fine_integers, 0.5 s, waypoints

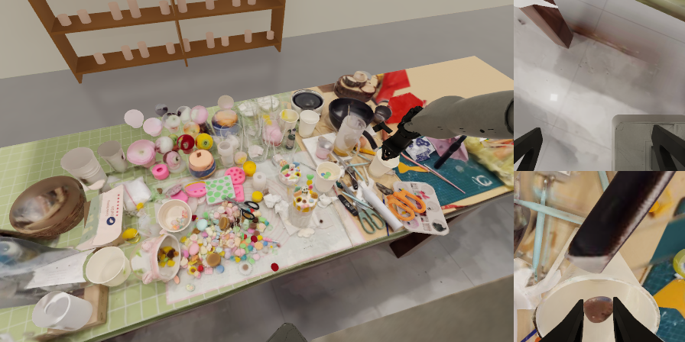R 329 -819 102, 9 -1 -100, -8 -100 0, 23. L 327 330 21, 43 0 -90, 0 -100 0, 89. Base. Head -40 54. Camera 182 5 861, 44 -40 -80, -65 -76 2
32879,-81858,10203,31278,-1301,1487,2334,32717,32975,2093,30656,-30,6851,8896,0,0,0,-6961,9356

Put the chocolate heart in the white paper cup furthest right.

33175,-81636,8245,31290,-1242,1480,1334,32717,32974,2092,30648,-34,6831,8892,-26,-6,-4,-6959,9350
